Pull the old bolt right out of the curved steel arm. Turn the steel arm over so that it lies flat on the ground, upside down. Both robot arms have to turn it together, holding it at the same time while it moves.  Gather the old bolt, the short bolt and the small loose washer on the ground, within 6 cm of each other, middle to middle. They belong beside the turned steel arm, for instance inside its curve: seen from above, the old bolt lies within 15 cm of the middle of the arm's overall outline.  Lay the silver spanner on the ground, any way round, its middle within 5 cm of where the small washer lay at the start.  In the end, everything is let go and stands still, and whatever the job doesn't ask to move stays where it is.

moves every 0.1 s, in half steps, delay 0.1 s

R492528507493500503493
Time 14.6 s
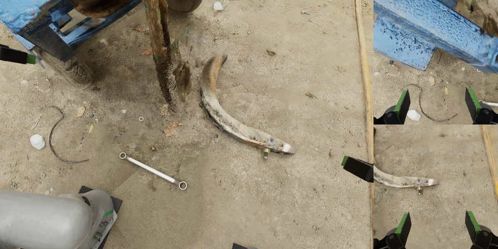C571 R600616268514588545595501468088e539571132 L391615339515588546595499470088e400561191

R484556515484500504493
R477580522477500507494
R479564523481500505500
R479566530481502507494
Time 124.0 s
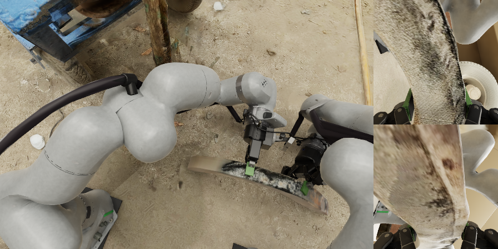C571 R582667253438475425547412490064e590591256 L547661263473496404484402508071e473608292

R520510490484490504490 L513506473485496500490
R520510490486490503490 L513506473485496500490
R519510488486490503490 L513506473485498500490
R519510488486490503490 L512506471485498500490
R519510488486490503490 L512508471485498500490
R517510489486490503490 L512508471485498500490
R519510488486490503490 L512506471485498500490
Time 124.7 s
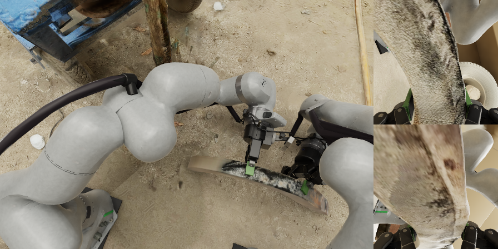C571 R583667253439474425548413492064e590592257 L547661263473496404485402509071e472609292

R517510489487490501490 L512508471485498500490
R517510489487490501490 L512508471487498499490
R516510487489490500490 L512508471487498499490
R516510487489490500490 L512508471487498499490
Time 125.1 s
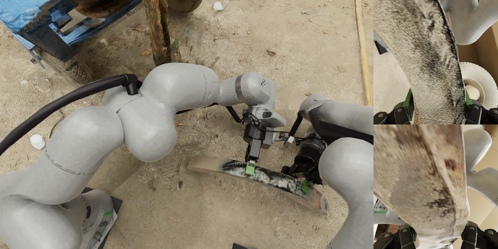C571 R583667253439473426548413492064e590592257 L547661263473495404485402509071e472609292

R508504493496496500490 L505504485493500498490
R497498497502500499490 L497498499502500499490
R497498497502500499524 L497498499502500499517
R497498497502500499524 L497500499502500499517
R497498497502500499524 L497500499502500499517
R497500497502500499519 L499496498499500498512
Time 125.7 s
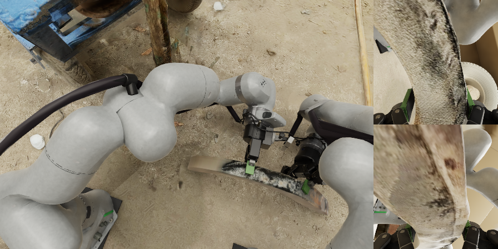C571 R582667253439473425549413492080e590592257 L547663263473497404486401507088e472609292

R499500496501502497507 L500488500
R499500496 L502484499496498495500
R500502496 L502484499496498495500
R499502496 L502484499495498493500
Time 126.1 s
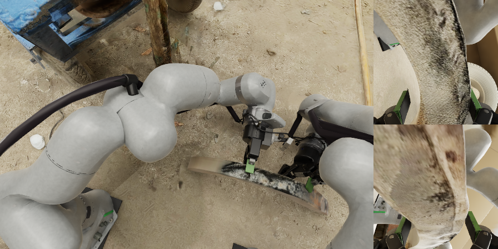C571 R583666253439473426549413492088e591592256 L547663263473497404487401507088e473609292

R499502496 L500484500495498493500
R499502496 L500482500495498493500
R499502496 L500482500495498493500
R499502496 L500482500495498493500
R505506507505502496500 L504484511499498492500
R511508517507502495500 L506484521501498491500
R517512526516506492500 L509484533511496489500
R522514534523510489500 L510484541521494487500
R525512542536516483500 L509478546534492482500
R526506544545520482500 L505470545544490481500
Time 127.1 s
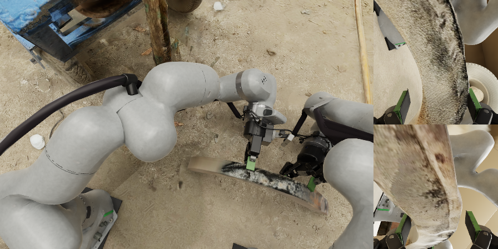C571 R585667256435484426544412480088e591588253 L549664268476509403484401495088e471605292

R525496542550524480500 L499462541551490478500
R525490537552524479500 L488456535553490477500
R517486526554524479500 L477456518551492478500
R506484515552524479500 L469460504551492478500
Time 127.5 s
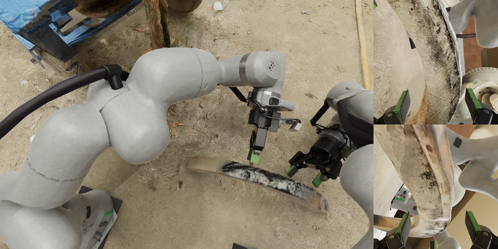C571 R590666262427510432531417454088e591577246 L552660275484537409476409467088e467590287

R498482505552524479500 L462464491552492479500
R494482500552524479500 L457466485552492479500
R490482495552524479500 L455470479553492481500
R487480494555524481500 L453472478555492481500
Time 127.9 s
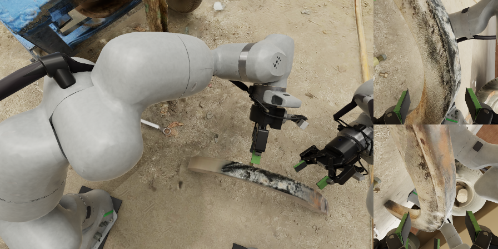C571 R591663262423534446516428432088e586564233 L551656276493562422472423442088e458571277

R484480491555524481500 L453476473555492481500
R483480490555524481500 L452478472554492479500
R480482488554524479500 L451482470554492479500
R480482488554524479500 L450484472555492481500
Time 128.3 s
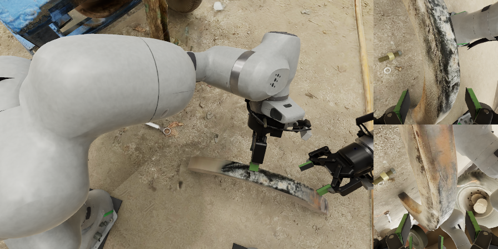C571 R590661260423551462503444417088e580553218 L550654274503579439470442424088e449557264

R481482490556524478500 L450486472555490481500
R481482490556524478500 L452486472554488483500
R479484491555522481500 L456490470552488484500
R480484493551520482500 L459494471548490485500
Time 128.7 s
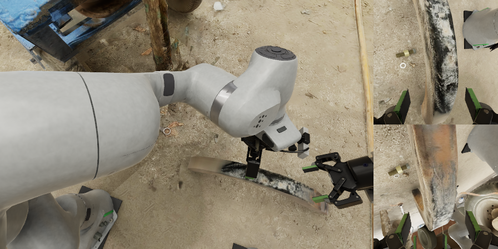C571 R588659257427566485489466407088e570546198 L548652271514592463470468410088e437549250

R483486496544518485500 L462496474538492487500
R486490501540516486500 L466500479534492489500
R487492505539516485500 L470504484534492489500
R493494509532512489500 L476502488525494492500
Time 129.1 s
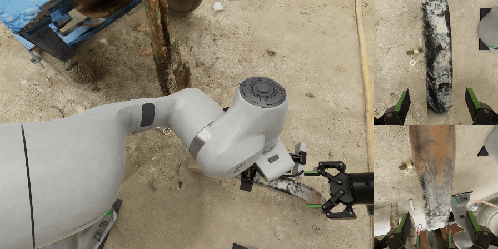C571 R585659255432573503480485403088e561545182 L546653269522596481472488405088e429546241

R495494509525510492500 L477502485519494495500
R496494512521508494500 L479502491514496497500
R501492514516506496500 L483502494510496498500
R506490515513504499500 L483500494508498499500
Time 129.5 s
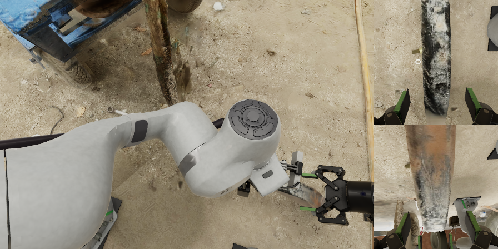C571 R583660254435575511476493403088e557546174 L545654267524596489474495404088e426545237

R508488516511504500500 L484496493
R514488518511504500500 L484494493
R514488518509504501500 L484494493
R513488516509502501500 L484494493
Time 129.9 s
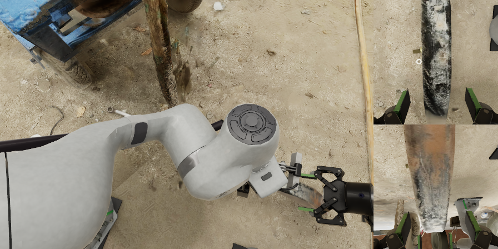C571 R582660254435575512476494403088e556546172 L544654267524596490474497403088e425545236

R513488516508502499500 L484494493
R513488516508502499500 L484494493
R513488516508502499500 L484494493
R513488516509502501500 L485494495
R511488517509502501500 L488494496
R510488515506502500500 L493496498
R510488513506502500500
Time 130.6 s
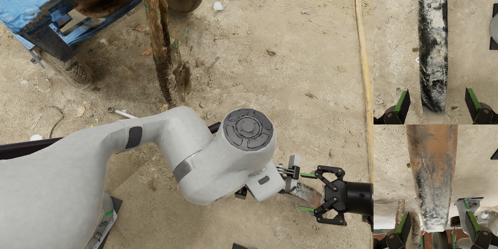C571 R582660255435575513476495403088e556546172 L543653266525597492475498403088e424545235

R510488513506502500500
R510488513506502500500
R510490513506502500500
R509490512506502500500
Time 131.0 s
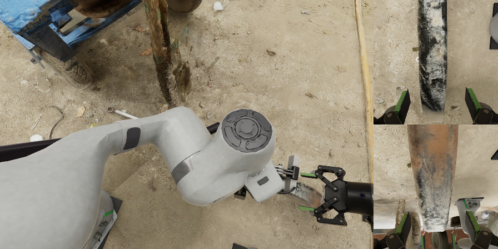C571 R583660255435575513475496403088e556546172 L543653266525597492475498403088e424545235

R508490510
R506492509
R506492509
R506492509
R506492509
R506492509
R505494507
R504494505
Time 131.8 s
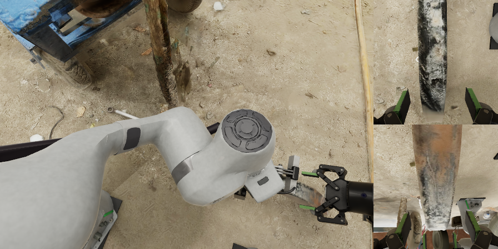C571 R583659256435575515475498403088e556546172 L543653266525597492475498403088e424545235

R504496505
R503498503
R503498503
R503498503
R496504501500506500500 L505508507498508501500
R490510497500514500500 L509512512498514501500
R482520498498512501500 L513524510498514501500
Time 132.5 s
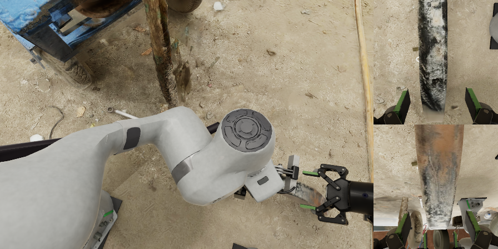C571 R584659257436575517473499404088e555546171 L542654267524597492474498404088e424545235

R475528497498510501500 L516534507498512501500
R468532500496506501500 L520542503498508501500
R465536503 L522546500498506501500
R462536507 L522548496497506499500
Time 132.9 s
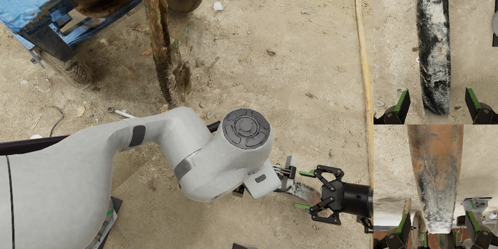C571 R580663257436574520469499405088e555546171 L543659268524597491471498404088e427545238

R462538507 L522548496
R468534506497500499493 L519540495499506498493
R474530504497500499493 L516532496500506500493
R482522503497498499481 L511522496500506500481
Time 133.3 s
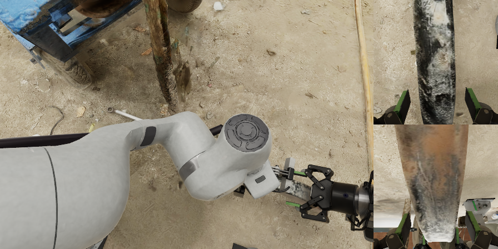C571 R577666258436574521468499405081e555546171 L545664267524597491470498404080e431546240

R486518501497498499487 L507514497500504500488
R490514502497498499460 L507508497500504500460
R490512502497498499460 L507506497500504500460
R489512500497498499460 L507504497500504500460
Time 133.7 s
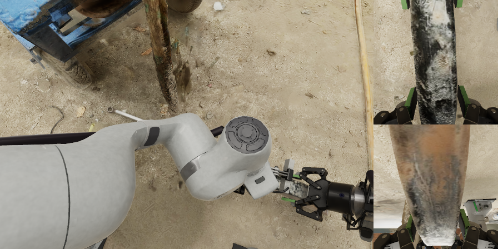C571 R576667258436574521468499405053e555546171 L545665267524597491470498405051e432546241

R489512500497498499460 L507504497498502501460
R488512498496496500460 L507504497498502501460
R488512498496496500460 L507504497498502501460
R488512498496496500460 L507504497498502501460
